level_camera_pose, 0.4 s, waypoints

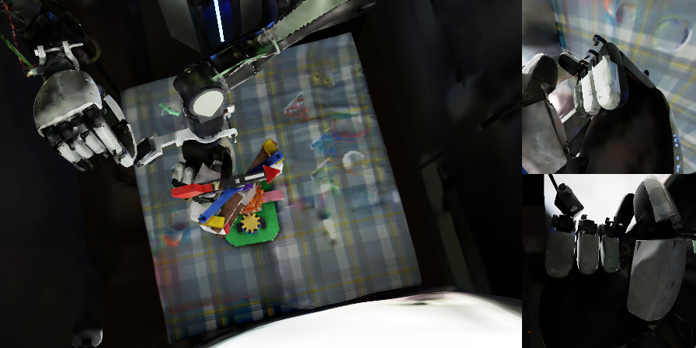R -193 814 190, 89 31 -33, -4 78 63, 4, tips 40 88 68, 40 58 73, 22 77 8, 37 76 -6, 51 75 -20. L -103 969 121, 28 17 -94, -4 98 17, 4, tips 44 -83 64, 42 -51 66, 27 -70 9, 41 -69 -5, 55 -66 -17. Camera 1104, 0 98 20, 100 0 0
R452704297589531467496578563004t500500500i500500500m500500500r500500500l500500500 L474742280528517406496598517004t500500500i500500500m500500500r500500500l500500500

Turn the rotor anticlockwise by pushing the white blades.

R452704297589531467496578562002t500501500i500499500 L475743279531516406496599516002
